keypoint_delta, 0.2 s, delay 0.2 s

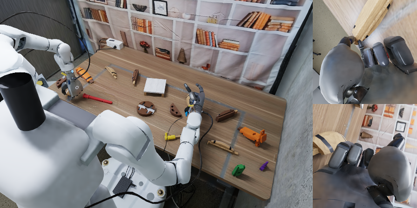R 200 822 904, -58 -4 81, -71 -48 -52, 95, tips -75 -111 230, -76 -227 227, -28 -136 138, -7 -141 132, 7 -152 120. L -585 936 945, -64 69 36, 69 71 -13, 11, tips -59 157 217, -61 178 218, -32 148 126, -15 158 120, 5 162 111. Camera 965, 0 73 68, 100 0 0

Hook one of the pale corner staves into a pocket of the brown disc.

L501488503493493502508508499i500500500
